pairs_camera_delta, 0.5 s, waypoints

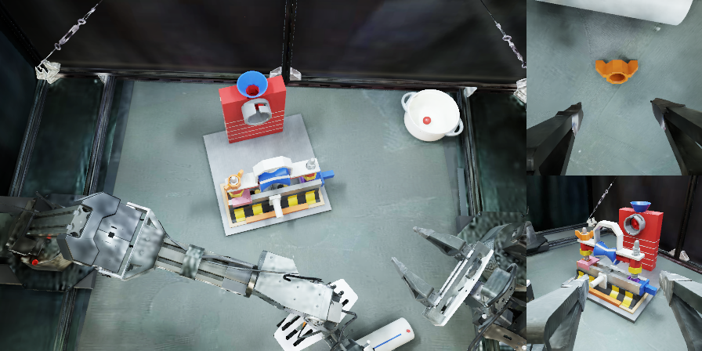R 242 119 729, -77 -61 19, 64 -73 24, 59. L 89 269 822, 7 43 90, -79 57 -21, 59. Camera 943, 0 -36 -93

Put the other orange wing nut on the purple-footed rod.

R: position x=+0 y=+0 z=+0 rotation rx=+0.0 ry=+0.0 rz=+0.1 grip=+1 | L: position x=+2 y=+16 z=+4 rotation rx=-0.6 ry=+1.6 rz=+4.3 grip=+1
